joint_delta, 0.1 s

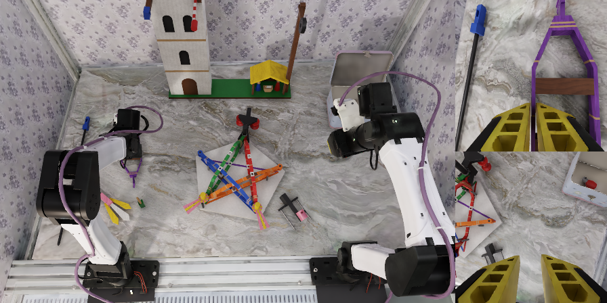R joints 2 71 73 -68 -6 -13, 275 -277 216, 40 12 -91, 29 -96 1, 22. L joints -5 101 52 -16 -26 -5, 379 355 29, 42 41 -81, 21 -91 -35, 4. Camera -152 2 953, 49 1 -87, -1 -100 -2

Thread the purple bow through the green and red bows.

R503504501506500497502 L499496503492501499496
